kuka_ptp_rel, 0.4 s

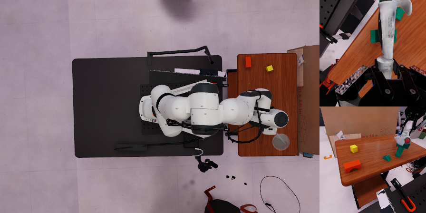R joints 20 13 -22 -133 9 145 39, 517 -26 110, -1 0 -100, 74 67 0, 37. Camera 9 69 2018, -3 -3 -100, 100 2 -3

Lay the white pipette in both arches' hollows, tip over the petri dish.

PTP_REL {A1 -0.45, A2 -0.18, A3 0.41, A4 -0.12, A5 -0.25, A6 0.02, A7 0.16}
GRIP(0.0)
